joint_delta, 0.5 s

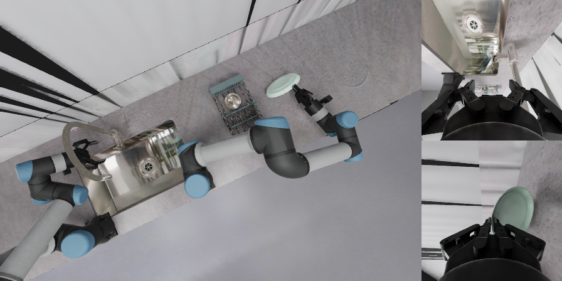R joints -282 -35 58 -22 -28 -93, 222 -951 400, 96 27 1, 2 -2 -100, 6. L joints -214 -95 139 -164 -126 -133, 349 51 424, -1 -71 -70, 100 -1 0, 85. Camera 83 -416 1422, 8 -3 -100, -43 -90 -1

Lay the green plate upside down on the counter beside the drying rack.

R488475550392495589516 L500500500500500500501
